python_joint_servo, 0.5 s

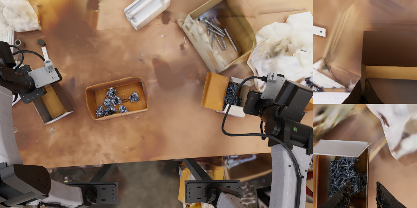R joints -18 88 70 -47 -3 -5, 349 -331 138, 41 -7 -91, -21 -98 -1, 29. L joints 19 118 103 -70 -1 81, 389 373 96, 5 4 -100, -88 -47 -7, 2. Camera 298 2 857, 4 -3 -100, -1 -100 3
right.servo_j([-0.309, 1.537, 1.214, -0.819, -0.058, -0.093])
right.gripper.move(0.029)
left.servo_j([0.334, 2.067, 1.791, -1.223, -0.013, 1.411])
left.gripper.move(0.002)

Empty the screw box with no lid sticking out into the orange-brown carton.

right.servo_j([-0.312, 1.552, 1.198, -0.792, -0.039, -0.080])
right.gripper.move(0.028)
left.servo_j([0.334, 2.084, 1.767, -1.261, -0.001, 1.442])
left.gripper.move(0.000)
